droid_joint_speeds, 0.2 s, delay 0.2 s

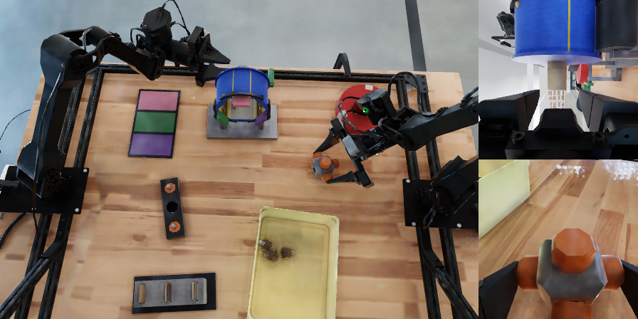R joints -47 90 16 16 -54 -53, 80 -200 43, -32 80 -50, 93 37 1, 76. L joints 57 137 72 66 75 -91, 307 54 123, -32 -95 0, -1 0 -100, 49. Camera -232 -10 863, 37 3 -93, 4 -100 -1

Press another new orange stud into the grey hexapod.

[0.52, 0.05, 0.28, 0.00, 0.36, 0.47, 0.56, 0.00, 0.00, 0.00, 0.00, 0.00, 0.00, 0.37]
